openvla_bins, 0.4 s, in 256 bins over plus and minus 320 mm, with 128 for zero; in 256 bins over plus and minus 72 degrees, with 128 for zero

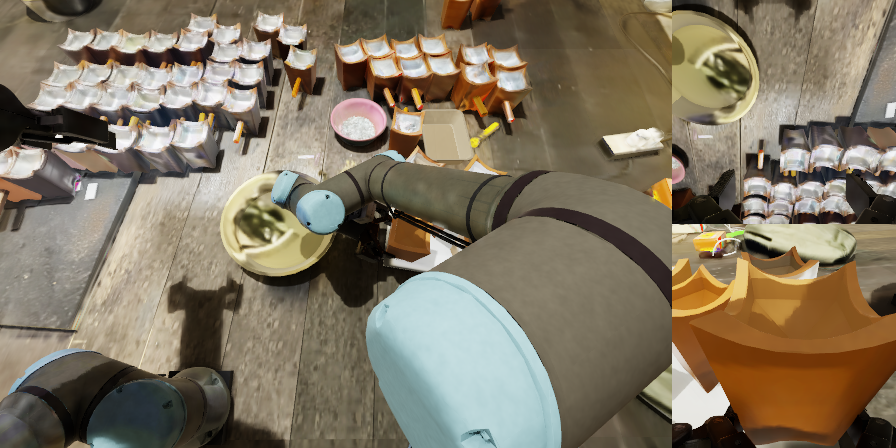R 145 44 752, 81 38 44, -22 90 -36, 78. L -367 -118 437, 0 -4 100, -100 2 0, 88. Camera 770, 0 -42 -91

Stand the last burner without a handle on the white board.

129 129 129 125 127 125 108 128 128 128 128 128 128 255
